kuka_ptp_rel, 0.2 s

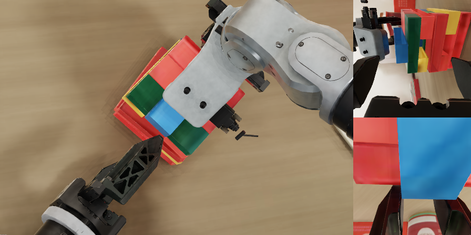R joints -121 -19 116 26 19 -2 60, 332 -9 69, 19 -12 -98, 48 88 -1, 26. L joints 28 30 -19 -45 81 -3 -6, 196 61 83, 85 -48 -21, -19 10 -98, 81. Camera 101 194 703, 22 -25 -94, 20 -93 29

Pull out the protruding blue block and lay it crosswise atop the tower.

R: PTP_REL {A1 0.27, A2 0.21, A3 0.06, A4 0.77, A5 -0.31, A6 -0.27, A7 0.09}
R: GRIP(24.4)
L: GRIP(81.8)
